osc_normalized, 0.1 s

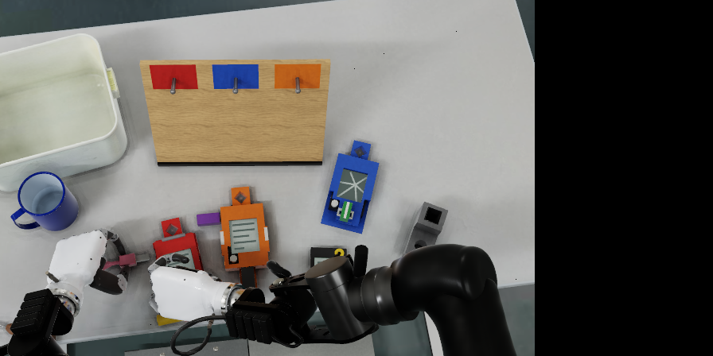R 334 112 9, 18 3 -98, -16 99 0, 69, tips -69 106 178, -73 191 189, -67 123 143, -86 121 132, -107 126 124. L 379 206 11, 12 -64 -76, 98 18 0, 17, tips 29 117 191, 33 172 200, 40 128 150, 61 130 141, 81 136 135. Camera 92 -1 1117, 35 -3 -94, -8 -100 0

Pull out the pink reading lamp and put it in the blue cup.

[-0.002, -0.001, -0.001, 0.000, 0.000, 0.000, -1.00, -0.001, -0.006, 0.000, 0.001, 0.010, -0.003, 0.000, 0.000, 0.000, 0.000, 0.000, 0.000, 0.000, 0.000, 0.000, 0.008, 0.020, 0.113, 0.070, -0.006, -0.046, 1.00, 0.000, 0.000, 0.000, 0.000, 0.000, 0.000, 0.000, 0.000, 0.000, 0.000, 0.000, 0.000, 0.000, 0.000, 0.000]
